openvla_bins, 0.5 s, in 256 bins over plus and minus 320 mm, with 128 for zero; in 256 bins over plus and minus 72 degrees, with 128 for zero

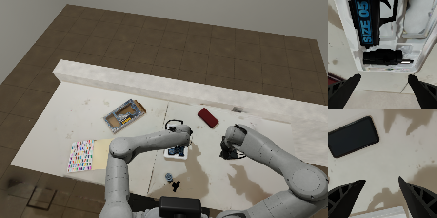R 346 248 1033, -1 48 88, -34 82 -45, 60. L 104 135 1157, 3 -2 100, -100 -7 3, 81. Camera 1173, 1 -48 -88

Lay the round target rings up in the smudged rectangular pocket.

128 128 128 128 128 128 187 130 134 117 141 147 169 255
